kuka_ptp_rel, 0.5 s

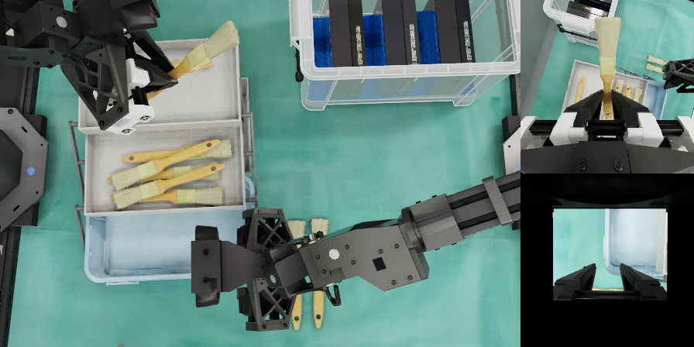R joints 19 24 2 -9 37 23, -160 45 97, -7 47 -88, 100 5 -5, 39. L joints 12 -24 27 -1 52 -7, 66 122 271, 11 -57 -81, -95 -29 7, 12. Camera -150 0 799, 18 3 -98, 1 -100 -2

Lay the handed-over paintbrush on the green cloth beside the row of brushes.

R: PTP_REL {A1 -3.02, A2 -13.46, A3 15.53, A4 3.59, A5 -13.69, A6 1.39}
R: GRIP(48.4)
L: PTP_REL {A1 -3.47, A2 -1.79, A3 5.42, A4 -0.42, A5 -15.21, A6 -7.07}
L: GRIP(0.4)
